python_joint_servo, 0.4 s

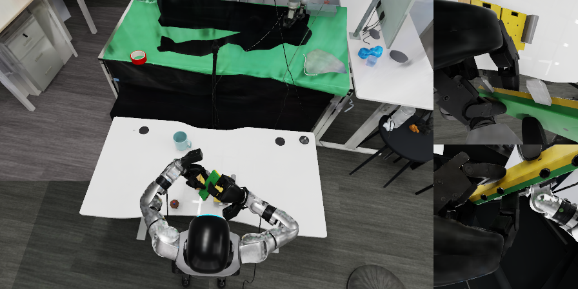R joints -37 -59 57 -22 -71 9 -55, 261 5 282, 67 68 -28, -47 69 56, 14, tips -8 74 129, -7 98 128, -48 45 63. L joints -58 40 -43 13 -34 53 -56, 253 33 246, -84 -54 -11, -50 66 56, 14, tips 6 -80 128, 8 -97 128, -40 -46 63. Camera -133 -16 1255, 51 1 -86, 5 -100 2
right.servo_j([-0.640, -1.027, 1.000, -0.383, -1.234, 0.148, -0.957])
right.gripper.move(0.014)
right.move_thumb(-0.008, 0.074, 0.129)
right.move_index(-0.007, 0.098, 0.128)
right.move_middle(-0.048, 0.045, 0.063)
left.servo_j([-1.018, 0.704, -0.754, 0.222, -0.598, 0.933, -0.979])
left.gripper.move(0.014)
left.move_thumb(0.006, -0.080, 0.128)
left.move_index(0.008, -0.097, 0.128)
left.move_middle(-0.040, -0.046, 0.063)

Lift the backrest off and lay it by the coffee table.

right.gripper.move(0.037)
right.move_thumb(-0.010, 0.067, 0.131)
right.move_index(-0.008, 0.104, 0.129)
left.servo_j([-1.018, 0.709, -0.750, 0.223, -0.598, 0.933, -0.979])
left.gripper.move(0.000)
